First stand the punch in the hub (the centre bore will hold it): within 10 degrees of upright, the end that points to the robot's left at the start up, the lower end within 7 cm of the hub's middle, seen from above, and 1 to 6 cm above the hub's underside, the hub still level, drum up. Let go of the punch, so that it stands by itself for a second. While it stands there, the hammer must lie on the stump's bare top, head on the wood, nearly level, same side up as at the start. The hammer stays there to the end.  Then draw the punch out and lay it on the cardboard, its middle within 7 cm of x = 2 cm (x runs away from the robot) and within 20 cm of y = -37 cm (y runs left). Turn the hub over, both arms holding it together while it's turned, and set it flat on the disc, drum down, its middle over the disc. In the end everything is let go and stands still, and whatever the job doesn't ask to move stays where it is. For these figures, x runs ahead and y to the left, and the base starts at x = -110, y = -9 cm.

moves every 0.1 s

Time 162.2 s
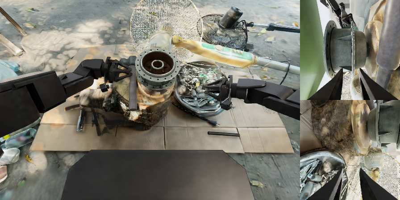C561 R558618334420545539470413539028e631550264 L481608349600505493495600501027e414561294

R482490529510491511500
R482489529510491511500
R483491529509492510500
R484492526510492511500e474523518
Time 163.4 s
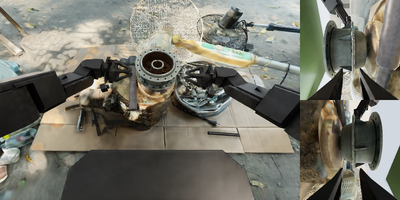C561 R539613348401503512497400505028e605568281 L481608349600505493495600501027e414561294

R496497509504499505500
R497496508504498504500
R497496509503498504500
R497495510503499505500
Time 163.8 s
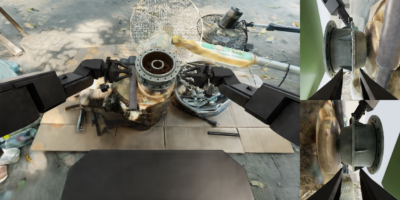C561 R536613348400497506503400501028e599571284 L481608349600505493495600501027e414561294

R499496509502501503500
R502497507
R505495504
R505495505
R504495504
R504495504
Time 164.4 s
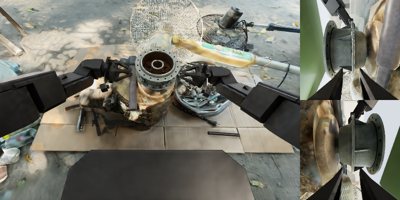C561 R535613349400496506504400500028e597571285 L481608349600505493495600501027e414561294

R503496503
R502497502
R502498501
R502499501
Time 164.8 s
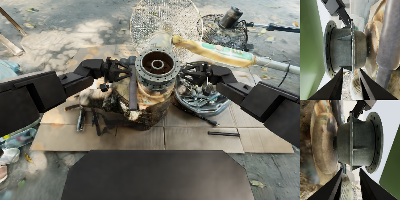C561 R535612350400495507505400499028e597571285 L481608349600505493495600501027e414561294

hold
hold
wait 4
R498501499500500500493 L503501500500500500494
R495501499500500500493 L505502500500500500494
